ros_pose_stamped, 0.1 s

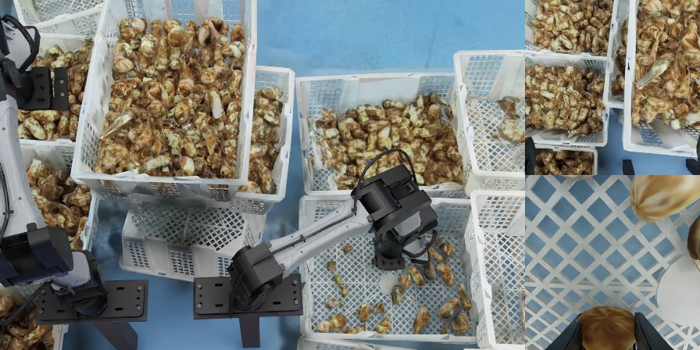R 182 -495 32, -1 1 -100, -100 2 1, 30. L 276 197 702, 49 1 -87, 1 -100 -1, 98. Camera -352 -164 1627, 44 -2 -90, -4 -100 0
right_pose: {position: {x: 0.1824, y: -0.4953, z: 0.0324}, orientation: {x: -0.700, y: 0.714, z: 0.006, w: 0.000}}
right_gripper: {position: 0.0301}
left_pose: {position: {x: 0.2756, y: 0.1970, z: 0.7018}, orientation: {x: -0.968, y: -0.002, z: -0.253, w: 0.006}}
left_gripper: {position: 0.0982}

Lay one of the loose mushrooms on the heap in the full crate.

right_pose: {position: {x: 0.1902, y: -0.5078, z: 0.0575}, orientation: {x: -0.700, y: 0.714, z: -0.010, w: -0.004}}
right_gripper: {position: 0.0270}
left_pose: {position: {x: 0.2756, y: 0.1969, z: 0.7018}, orientation: {x: -0.968, y: -0.002, z: -0.253, w: 0.006}}
